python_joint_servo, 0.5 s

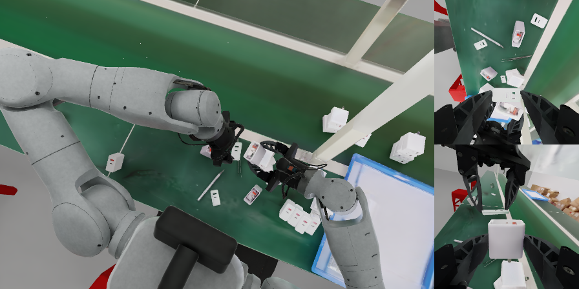R joints -80 -32 69 -125 32 18 48, 330 -29 200, 16 89 -42, 98 -9 19, 56. L joints 138 41 -145 -129 75 -51 5, 305 35 226, 11 -38 -92, 95 30 -1, 49. Camera 79 -28 1014, 26 14 -95, 46 -89 0
right.servo_j([-1.404, -0.558, 1.200, -2.184, 0.565, 0.313, 0.833])
right.gripper.move(0.056)
left.servo_j([2.410, 0.713, -2.530, -2.248, 1.312, -0.895, 0.092])
left.gripper.move(0.049)

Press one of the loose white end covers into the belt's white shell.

right.gripper.move(0.015)
left.servo_j([2.352, 0.777, -2.511, -2.198, 1.770, -0.669, 0.458])
left.gripper.move(0.039)
